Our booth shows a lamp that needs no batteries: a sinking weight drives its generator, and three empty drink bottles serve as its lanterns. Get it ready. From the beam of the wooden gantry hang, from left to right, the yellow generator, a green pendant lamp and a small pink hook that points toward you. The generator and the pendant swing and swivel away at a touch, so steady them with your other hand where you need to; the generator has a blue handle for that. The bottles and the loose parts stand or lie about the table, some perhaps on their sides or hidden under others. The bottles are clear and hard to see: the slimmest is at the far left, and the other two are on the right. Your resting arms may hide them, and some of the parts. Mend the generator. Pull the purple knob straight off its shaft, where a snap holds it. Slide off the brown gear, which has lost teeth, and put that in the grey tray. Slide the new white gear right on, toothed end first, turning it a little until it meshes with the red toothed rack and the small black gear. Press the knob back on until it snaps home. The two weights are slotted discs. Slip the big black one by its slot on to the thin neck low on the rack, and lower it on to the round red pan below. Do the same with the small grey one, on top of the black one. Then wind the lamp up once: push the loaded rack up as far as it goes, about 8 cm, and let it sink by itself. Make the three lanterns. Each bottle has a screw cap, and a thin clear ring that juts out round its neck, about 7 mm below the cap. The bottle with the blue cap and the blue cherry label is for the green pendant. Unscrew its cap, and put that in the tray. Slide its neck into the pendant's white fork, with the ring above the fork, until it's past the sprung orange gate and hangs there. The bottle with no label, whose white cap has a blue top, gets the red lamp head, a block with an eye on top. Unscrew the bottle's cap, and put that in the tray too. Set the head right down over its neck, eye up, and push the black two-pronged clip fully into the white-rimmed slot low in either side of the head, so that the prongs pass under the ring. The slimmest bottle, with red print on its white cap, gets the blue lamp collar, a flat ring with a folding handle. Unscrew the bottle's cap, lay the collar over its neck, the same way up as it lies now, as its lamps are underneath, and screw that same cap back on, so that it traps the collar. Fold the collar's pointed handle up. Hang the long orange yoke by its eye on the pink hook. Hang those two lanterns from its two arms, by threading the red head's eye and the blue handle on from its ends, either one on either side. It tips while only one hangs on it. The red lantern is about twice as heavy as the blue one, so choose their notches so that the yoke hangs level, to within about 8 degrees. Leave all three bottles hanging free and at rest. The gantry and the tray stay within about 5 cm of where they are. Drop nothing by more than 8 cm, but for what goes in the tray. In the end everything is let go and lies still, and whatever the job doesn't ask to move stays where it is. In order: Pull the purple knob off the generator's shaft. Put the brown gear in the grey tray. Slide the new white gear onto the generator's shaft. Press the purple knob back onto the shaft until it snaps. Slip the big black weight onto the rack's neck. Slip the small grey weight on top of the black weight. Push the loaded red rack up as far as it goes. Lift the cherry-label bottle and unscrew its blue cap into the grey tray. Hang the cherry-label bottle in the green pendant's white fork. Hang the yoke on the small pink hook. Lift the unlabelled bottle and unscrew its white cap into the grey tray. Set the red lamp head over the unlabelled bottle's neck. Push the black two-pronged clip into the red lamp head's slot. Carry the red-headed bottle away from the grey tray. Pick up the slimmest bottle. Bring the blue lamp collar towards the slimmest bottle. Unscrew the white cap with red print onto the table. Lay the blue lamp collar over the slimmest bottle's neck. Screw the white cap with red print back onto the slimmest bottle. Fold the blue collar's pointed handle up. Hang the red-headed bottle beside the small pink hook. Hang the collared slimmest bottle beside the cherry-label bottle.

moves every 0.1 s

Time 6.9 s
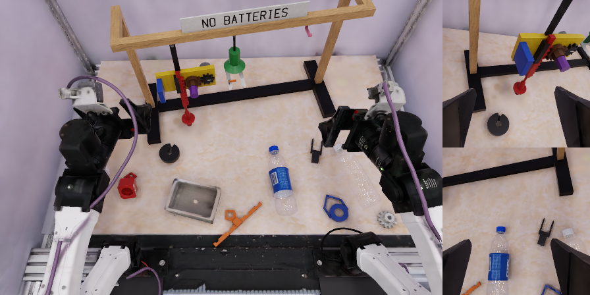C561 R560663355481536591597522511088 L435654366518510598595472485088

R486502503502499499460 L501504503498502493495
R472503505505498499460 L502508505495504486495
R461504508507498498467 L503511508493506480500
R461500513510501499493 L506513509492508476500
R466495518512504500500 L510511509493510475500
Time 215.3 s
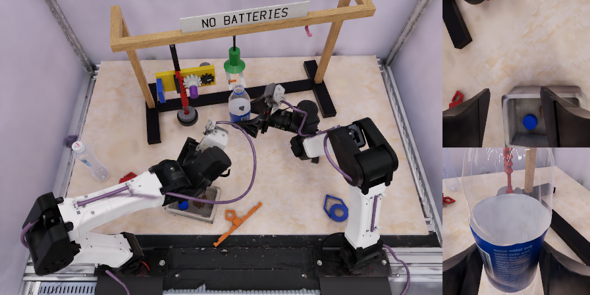C561 R499698388405490530530499595056 L470698352502559581588537470056

L524464537526516510500
L522467535526516510500
L521469534525516511500
L521467535525515510500
L523464535526515509500
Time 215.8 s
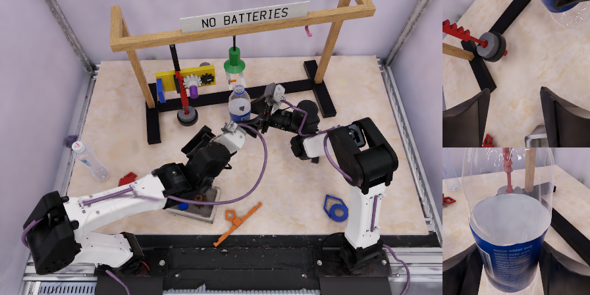C561 R499699388405490530530500595056 L477690362514538591573558465056

L522464535525515508500
L523465533525517508500
L524464532525518508500
L520470524519514504500
L520471521518513504500
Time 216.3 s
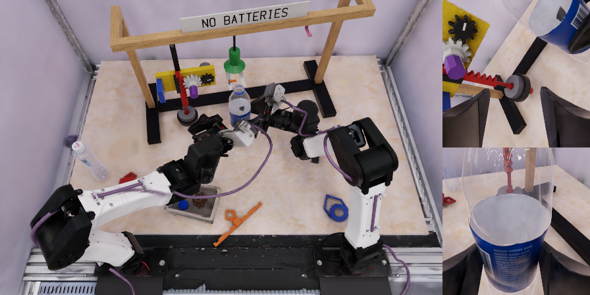C561 R499699388405490530530500595056 L482683372524522595559574468056

L519472518517513503500
L518474518517513503500
L513479514513510501500
L512480511512509500500
L512481509511508499500
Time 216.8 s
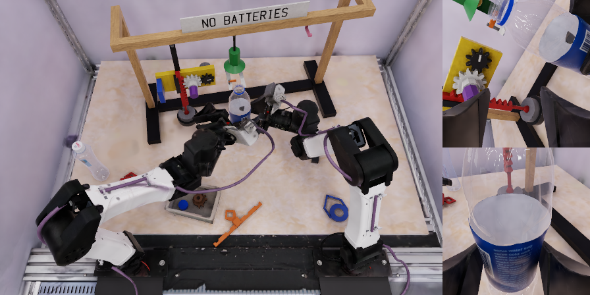C561 R499699388405490530530500595056 L486678377534512593550582472056

L511483509510508499500
L510484509510507499500
L509483509509507498500
L509482508510507498500
L510482508509507498500
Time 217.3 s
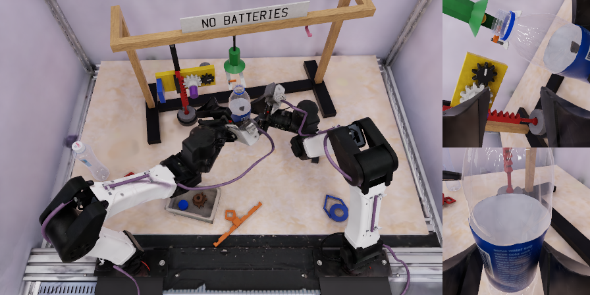C561 R499699388405490530530500595056 L488676380539508592544586474056

L508483506508505497500
L507485504507504496500
L506484503506503494500
L505485503505502494500
L504486503505502494500
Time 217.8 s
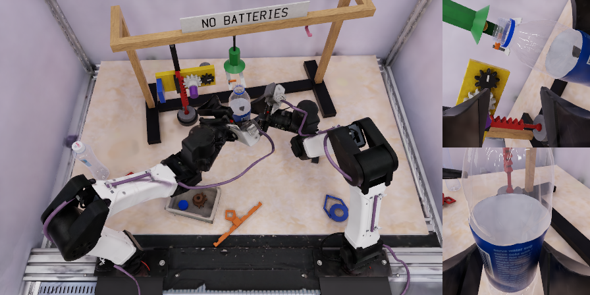C561 R499699388405490530530500595056 L489675381542506590541588475056

L504487503504502494500
L503487503504502495500
L502489502503501495500
L501491501502501497500
L501494500
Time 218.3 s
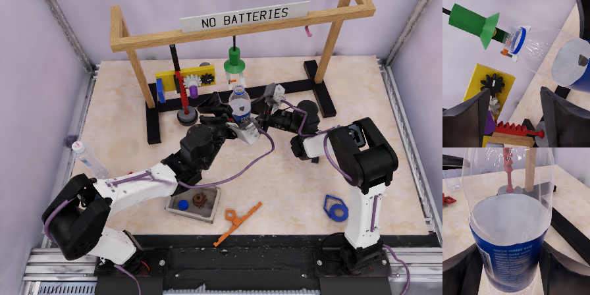C561 R499699388405490530530500595056 L490672382544501590544587478056

L501497500
L500498500
hold
hold
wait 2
L501490494499496493500
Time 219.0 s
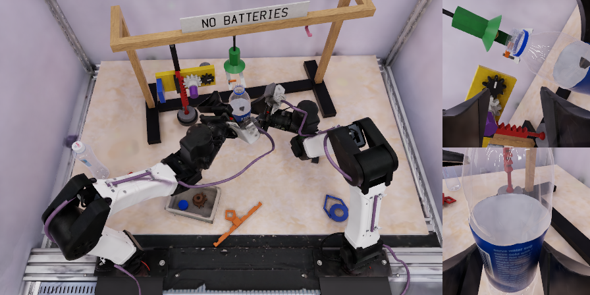C561 R499699388405490530530500595056 L490672382544500590545587478056

L503479488497492486500
L504470484496489480500
L504466480495487476500
L499470484494486476500
L495475488493484476500
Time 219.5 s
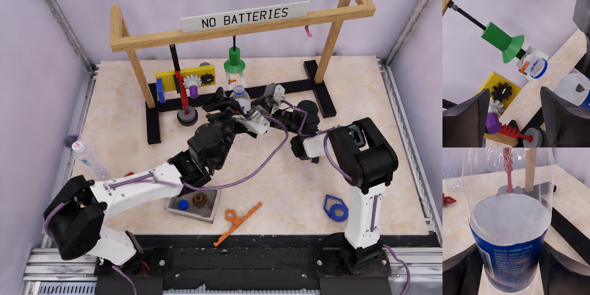C561 R499699388405490530530500595056 L495660377535493593566572481056

L494480494493484476500
L496485497493484476500
L499494502492485477500
L502502506491485479500
L503508510491486480500
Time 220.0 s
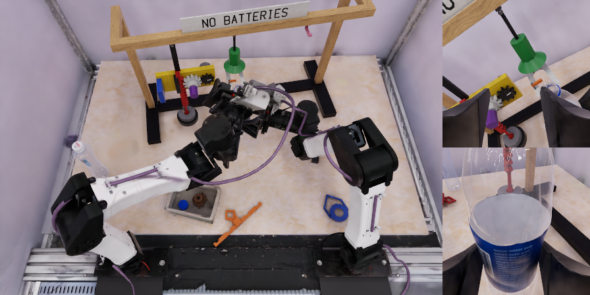C561 R499699388405490530530500595056 L495650378515488598589546492056

L504509512491486480500
L504511516491487479500
L504513519491487479500
L503519526491486479500
L501523531491486480500
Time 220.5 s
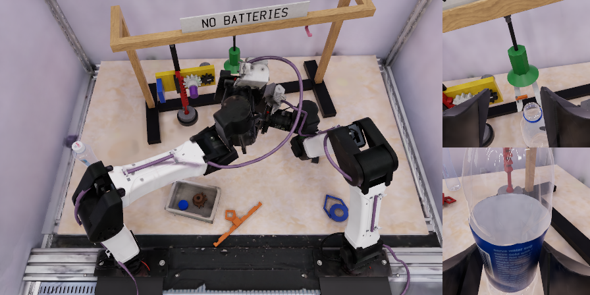C561 R499699388405490530530500595056 L499648385499492600599516503056

L499526537492487483500
L498526536492489486500
L498524529493492490500
L497520523494495495500
L497517519495497499500
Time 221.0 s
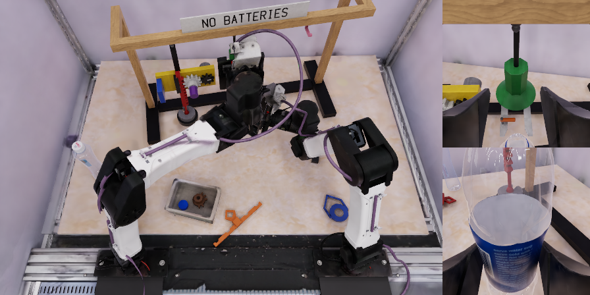C561 R499699388405490530530500595056 L499651398487498599599497513056

L497515517495498502500
L499515513496499503500
L500515511496500504500
L501516509496501505500
L501514510496501504500
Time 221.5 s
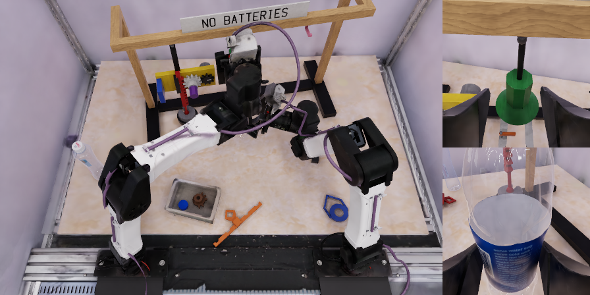C561 R499699388405490530530500595056 L497652403484498599599495516056

L501513510496501504500
L501512510496501505500
L501513510496501505500
L502514507496501505500
L502515504495501505500
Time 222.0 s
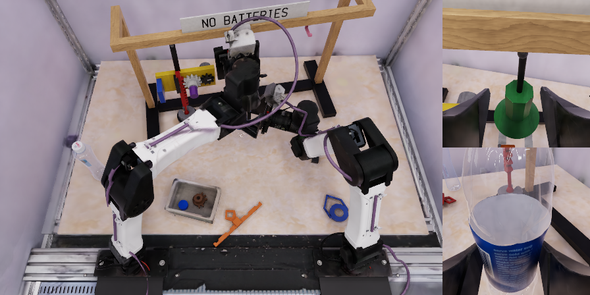C561 R499699388405490530530500595056 L497652407484498599599494516056

L502515502495501505500
L502513501496501505500
L502513501496501505500
L501513501496500505500
L501513501496500505500
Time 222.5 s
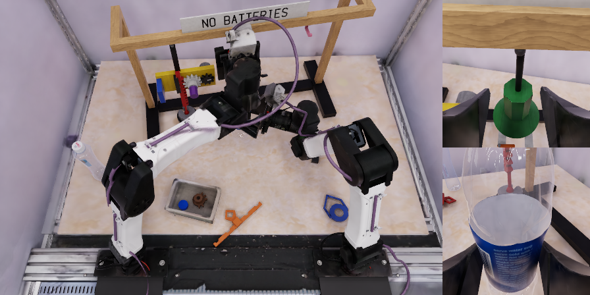C561 R499699388405490530530500595056 L497653407485500599599496515056

L501510500497500504500
L500506500498500503500
hold
hold
hold
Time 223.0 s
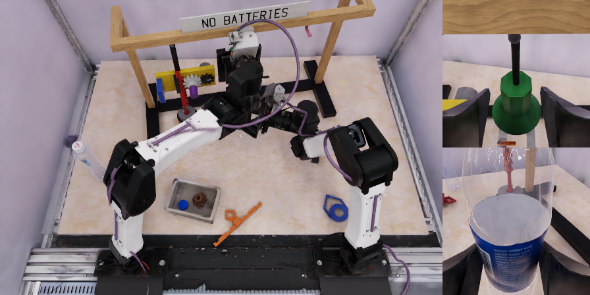C561 R499699388405490530530500595056 L497655407485502599599499515056

hold
hold
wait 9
L500499500501500499460
L500499500501500499460
L500498500501500499460
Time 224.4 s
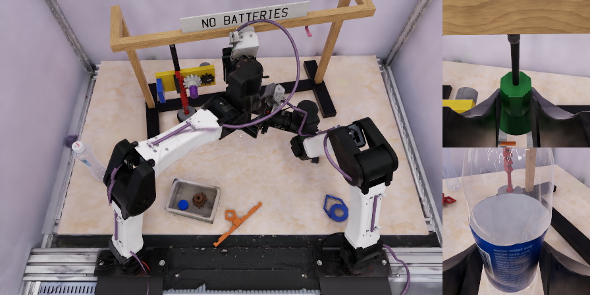C561 R499699388405490530530500595056 L497655407485502599599500515028

L500499500500500499474
L500499500500500499474
L500499500500500499473
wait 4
R499500502
R499501505
R499502507
R498502510
R498503512
R497502513
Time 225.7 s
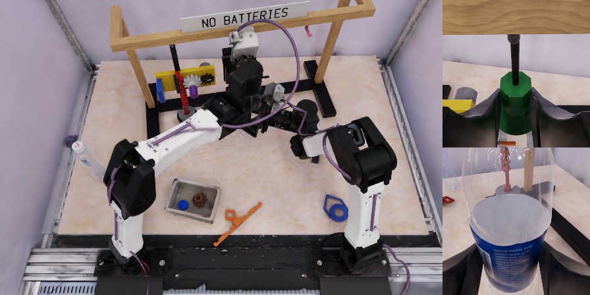C561 R499699390405490530530500595056 L498655407485502599599499515028

R497502513
R497502511
R498503510
R498505508
R498505508
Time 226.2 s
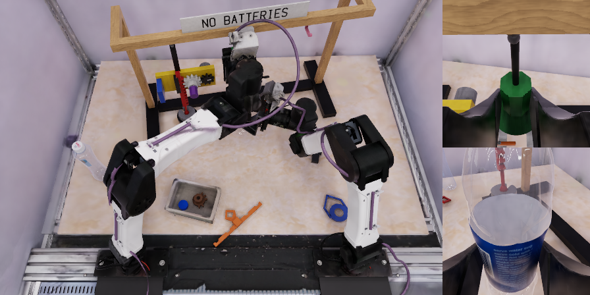C561 R499700392405490530530500595056 L498655407485502599599499515028

R498504509
R497502510
R498501511
R498500512
R498500513
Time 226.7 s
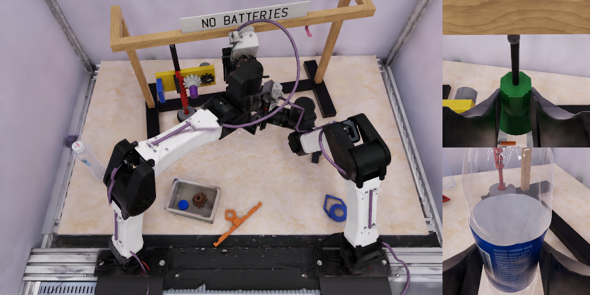C561 R499701393405490529529500596056 L498655407485502599599499515028

R498500515
R498500515
R499501516
R499501516
R498503515
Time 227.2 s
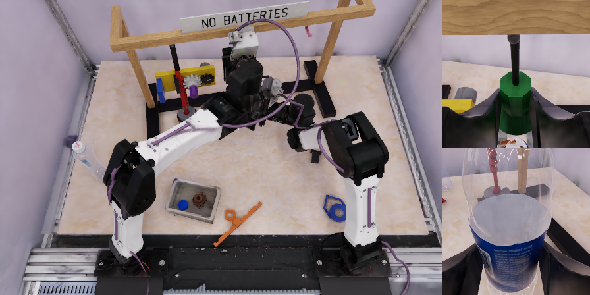C561 R498700396405489528529498596056 L498655407485502599599499515028

R498503515
R498503516497501499490
R498503515497502499490
R498504516497502499490
R498504517497502499490
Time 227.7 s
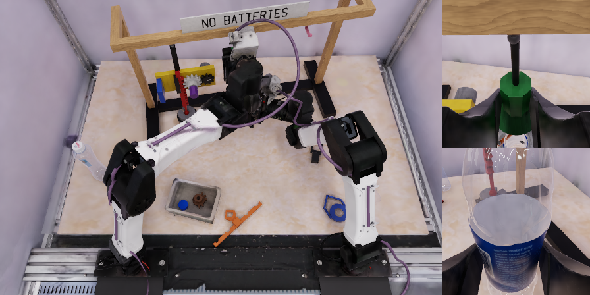C561 R498700398404489528528498596056 L498655407485502599599499515028

R498504517497502500490
R499505518497502500490
R499504517497502500490
R499504516497502500490
R498504516497502499490
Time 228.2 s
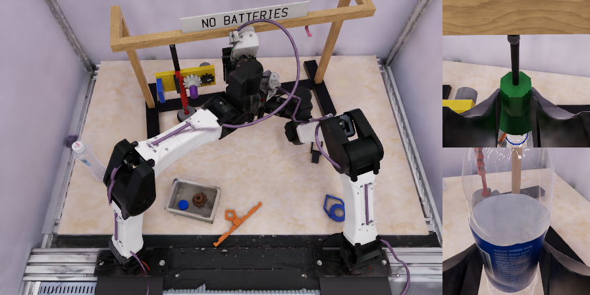C561 R497700402405489528528497596056 L497655407485502599599500515028

R498504516497502499490
R498503516497502499490
R498503513497502500490
R498503510
R498503508
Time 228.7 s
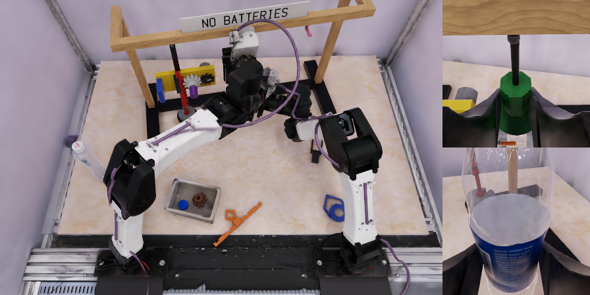C561 R497700404405490528529499596056 L497655407485502599599500515028

R498503508
R498503508
R498503506
R499503504
R500503502
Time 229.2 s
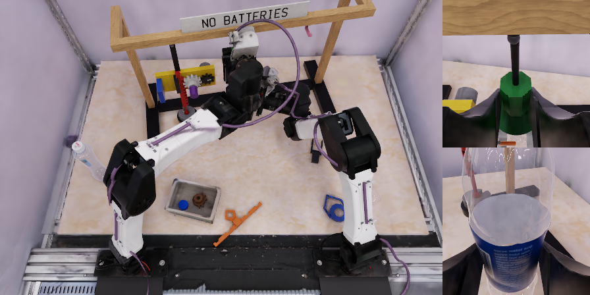C561 R497700406405490529530499596056 L497655407485502599599500515028

R500503501
R499502500
R499502500
R499502500
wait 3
R500501500500500500533 L500499500501500500528
R500501500500500500533 L500499500501500500528
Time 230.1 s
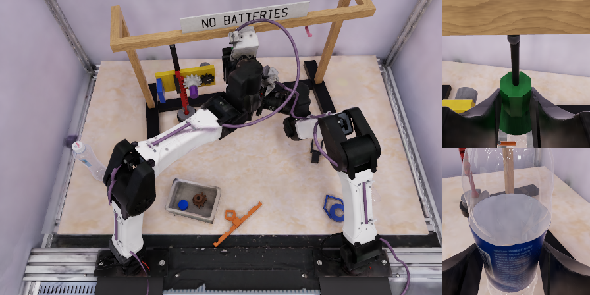C561 R497701406405490530530500595056 L497655407485502599599500515028

R500501500500500500531 L500499500501500500527
R500498498
R500495498
R500495498503499500500 L499502499
R500494498503498500500 L499503499
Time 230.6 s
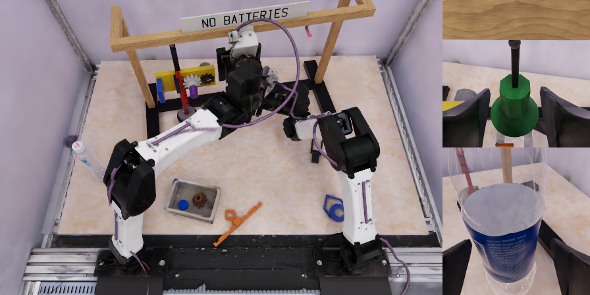C561 R497703407405491531531502595087 L498654407485501599599498515055

R500495498503498500500 L499503499
R500495498 L499504499
R499495498 L499504499
R499495498 L499504499
R500495499 L500503499
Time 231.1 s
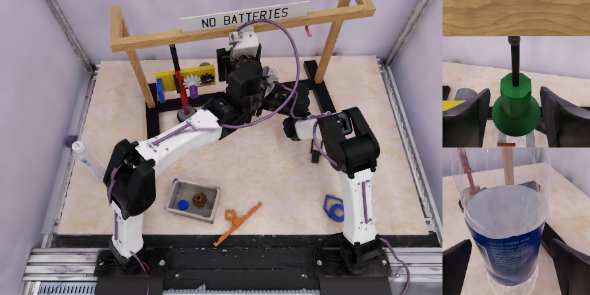C561 R497702406405491530530502595087 L498655407485501599599499515055

R500495500
R500496500
R500496500
R500498500
R500498500
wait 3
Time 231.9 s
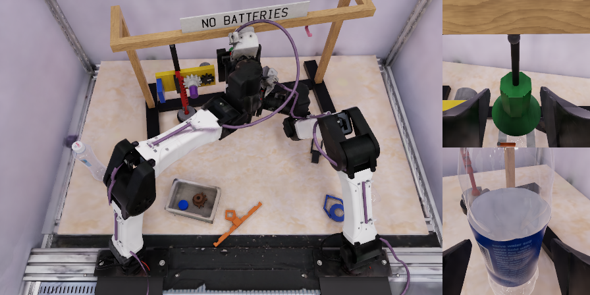C561 R497702406405490529529500596087 L497655407485501599599499515055

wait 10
R515501496 L501500490
R529503492 L503500481
R533506490 L502500479
R539509486499499499500 L506497474
R538511481498497498500 L507497472
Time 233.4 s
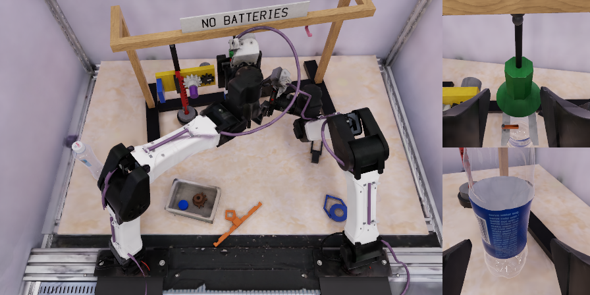C561 R507701405406490532532498595087 L498656401486502599599500514055

R531512478497496497500 L505499476
R522512470499492491500 L501501473498501499500
R512514462501489485500 L495502470496503499500
R503518455502486480500 L487506471492506501500
R500523452501485476500 L482509473490508501500
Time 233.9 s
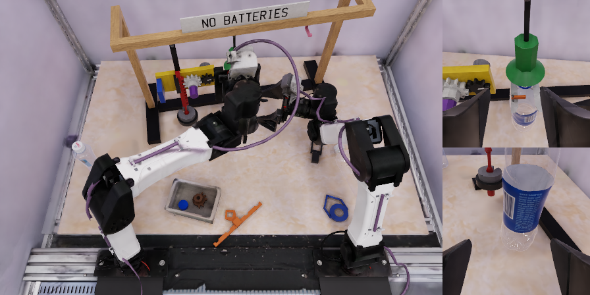C561 R514699397404498527527490596087 L496655391488504599599502512055

R498533451498484475500 L481513478487511502500
R498543447495484473500 L482520481485513503500
R496545444494483473500 L484525483484514505500
R496540443495483473500 L482528484483514505500
R498534443497483472500 L483528483483514505500
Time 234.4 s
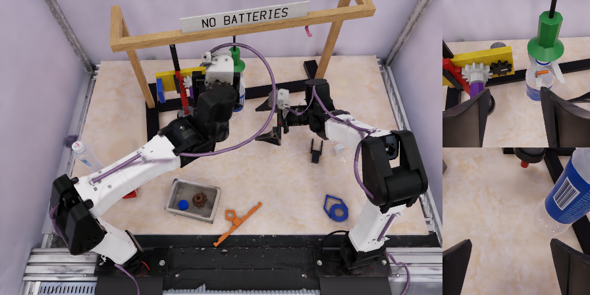C561 R513704382405528512505477597087 L485655382502518598600504497055

R500530444497484473500 L484527482482515505500
R502529445497485473500 L484526482483515505500
R503528445497485473500 L483526482482515505500
R504526447498485473500 L483527481482515505500
R504523449499486473500 L484526480482515505500
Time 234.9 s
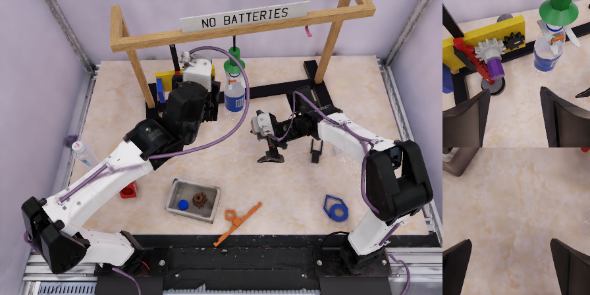C561 R512709367415553499483475595087 L476658376514532594598506483055

R505521450499486473500 L484527479482515505500
R505520451499487473500 L484526479482516506500
R506519452499487473500 L483526479482516506500
R507519453500488473500 L483525479483517506500
R508518454500488473500 L484523478483517506500
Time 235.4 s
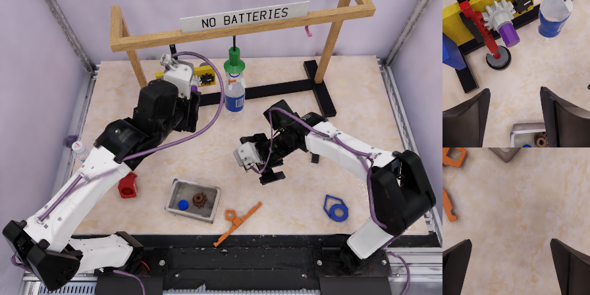C561 R510713349438577489457479588087 L465663369526549583594506467055

R509517454500488472500 L484521478483517506500
R510517457500490473500 L486520479484517505500
R510515462500491475500 L488516481485516504500
R511514468499494478500 L492510484488514503500
R511510478498498484500 L498503489492512501500
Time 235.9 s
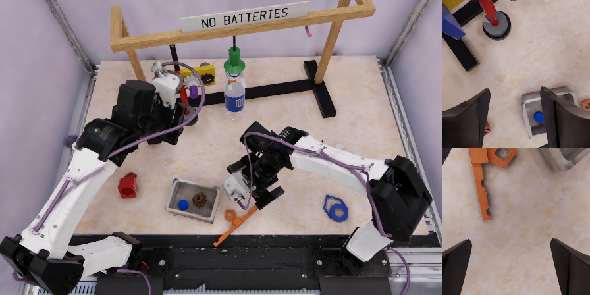C561 R509716336461591486439486578087 L457669362532565569589504454055

R511510482497500486500 L500501492494510500500
R510510483496500487500 L500500494495509500500
R508510481496499487500 L499499495496507500500
R507510480495499488500 L499498496496507500500
R507511481495499488500 L499498497497506500500
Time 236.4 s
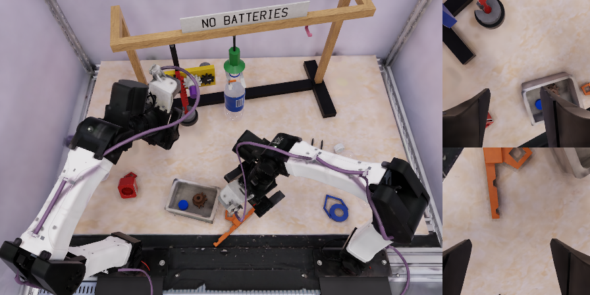C561 R510716332469594488435488575087 L454671359536569563586502448055

R508512482495500488500 L499497498497506500500
R508512482495500487500 L499498498497506500500
R508512484495500488500 L501497499497505499500
R508512487494501490500 L502497501498504499500
R508513489494502491500 L504497502499504499500
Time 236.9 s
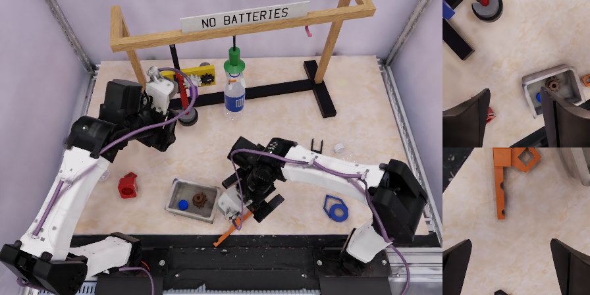C561 R510716330474596489433490573087 L453671357538571559584501445055

R508513490493502492500 L505497503499503499500
R507513490493502492500 L505497504
R507513490493502492500 L504496504
R506511491494502493500 L504497505
R504506493496501496500 L503501504
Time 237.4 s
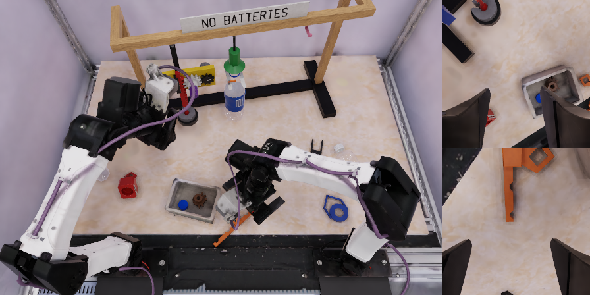C561 R511719328480597486434497575087 L453669358540570559583501444055

R502500496 L502505503
R500499498 L501504501
hold
hold
hold
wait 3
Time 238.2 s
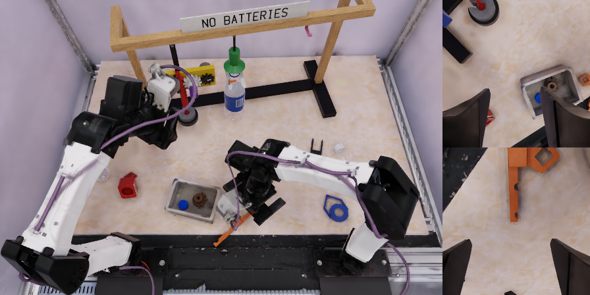C561 R512719327481597485434499575087 L454670358540571558582500443055

R497514499500500501460
R496526499500500501460
R496531499500500500460
R498536497499500499482
R497533498499500499487
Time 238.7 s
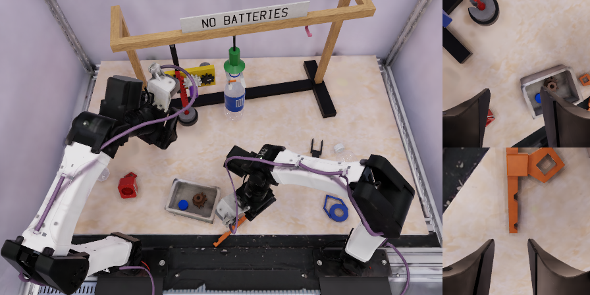C561 R511725327481597484433499575034 L454670358540571558582500443055

R497530498
R498526498
R499523498
R500520497
R501519497
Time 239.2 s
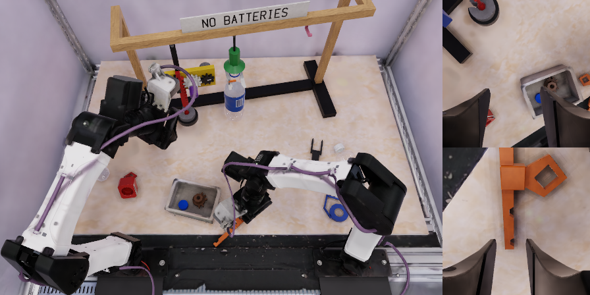C561 R509731327480597484433498574032 L454670358540571558582500443055

R502519496
R503519495
R503518495
R503515496
R504512497
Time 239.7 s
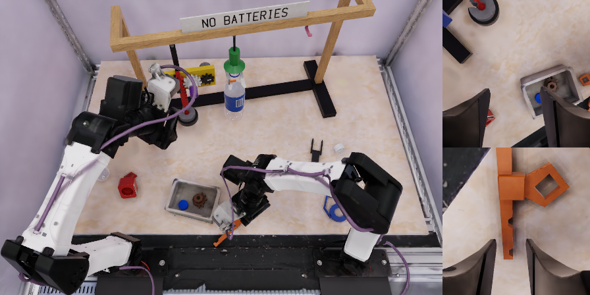C561 R508734326480597484433498574032 L454670358540571558582500443055

R505511497
R506510497
R506510497
R507510496
R506509497
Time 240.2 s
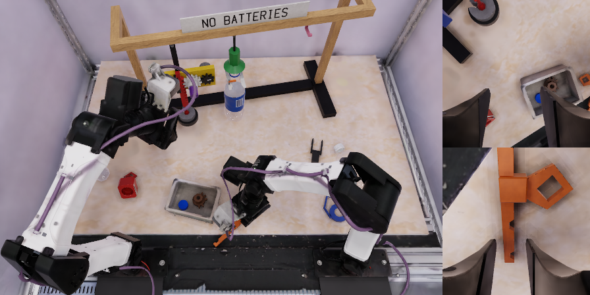C561 R508736326480597484433499574032 L454670358540571558582500443055

R504506498
R501502500
hold
hold
hold
hold
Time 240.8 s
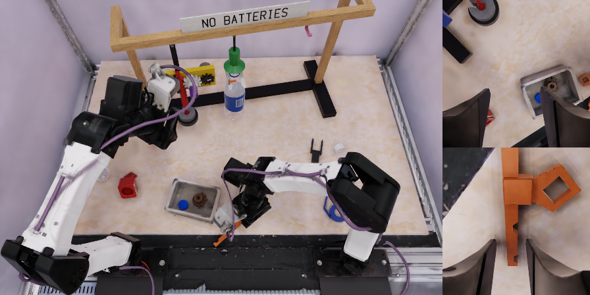C561 R509737325481597483434500575032 L454670358540571558582500443055

R501499500501500500468
R501499500501500500468
R500499500501500500480
R500499500501500500490
R500499500501500500490
R500499500501500500490
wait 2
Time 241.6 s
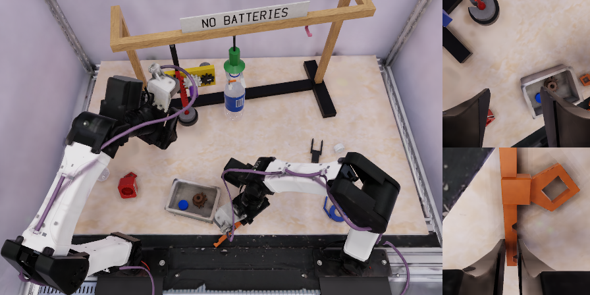C561 R509737325481597484434500575011 L454670358540571558582500443055

hold
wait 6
R502480502
R502462503
R508445513505502503490
R511434525510504507490
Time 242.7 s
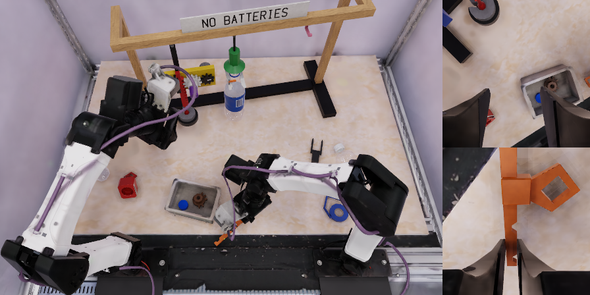C561 R510729326480597486434497575011 L454670358540571558582500443055

R522437536515507508490
R531443544518509508490
R533448550521509508490
R533449551522508508490
R533450552523507508490
